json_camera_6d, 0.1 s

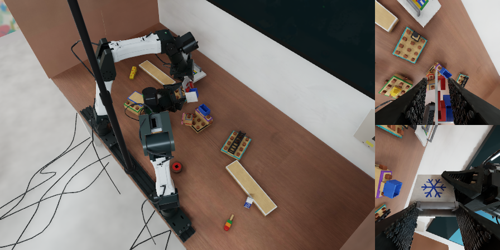R -26 -148 1165, 68 -53 50, -25 -82 -51, 63. L 2 -212 1207, 33 44 83, 94 -7 -34, 40. Camera 1070, 0 -59 -81
{"right": {"position": [-0.026, -0.148, 1.165], "rotation": [-0.684, -0.223, 0.695, -0.253, -0.821, -0.512], "gripper": 0.063}, "left": {"position": [0.002, -0.212, 1.207], "rotation": [0.089, -0.896, 0.436, 0.939, -0.070, -0.336], "gripper": 0.040}}

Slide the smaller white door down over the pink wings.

{"right": {"position": [-0.026, -0.148, 1.165], "rotation": [-0.683, -0.222, 0.695, -0.254, -0.821, -0.512], "gripper": 0.022}, "left": {"position": [0.001, -0.215, 1.207], "rotation": [0.087, -0.896, 0.435, 0.939, -0.071, -0.336], "gripper": 0.000}}
